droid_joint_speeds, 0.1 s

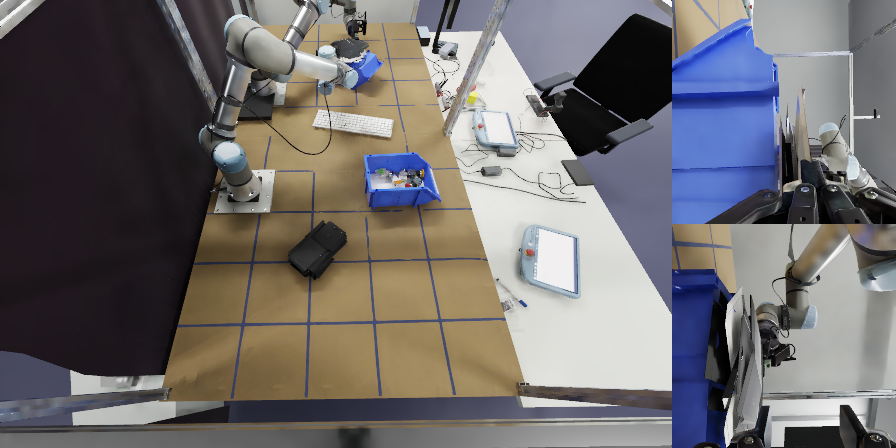R joints 129 -53 83 -30 51 90, 445 367 230, 21 98 0, 0 0 100, 50. L joints -34 -153 -47 -164 49 92, 561 645 162, 15 -99 4, 1 4 100, 1. Camera 421 -1131 1018, 0 49 -87, 100 -1 -1

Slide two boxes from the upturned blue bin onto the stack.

[0.00, 0.00, 0.00, 0.00, 0.00, 0.00, 0.43, 0.01, 0.02, -0.01, -0.10, 0.00, 0.04, 1.00]
